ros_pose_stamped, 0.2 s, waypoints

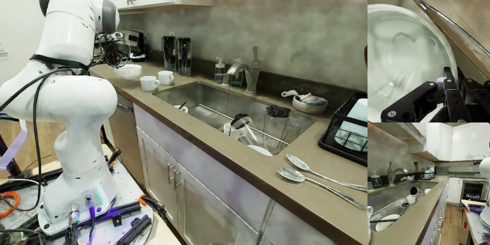R 360 631 94, 9 -11 -99, -70 70 -14, 9. Camera -27 -498 352, 55 67 -49, 77 -64 -1
pose: {position: {x: 0.3603, y: 0.6310, z: 0.0939}, orientation: {x: -0.378, y: 0.923, z: -0.068, w: 0.019}}
gripper: {position: 0.0087}

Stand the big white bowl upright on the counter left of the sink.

pose: {position: {x: 0.3627, y: 0.6272, z: 0.0588}, orientation: {x: -0.380, y: 0.922, z: -0.071, w: 0.027}}
gripper: {position: 0.0000}
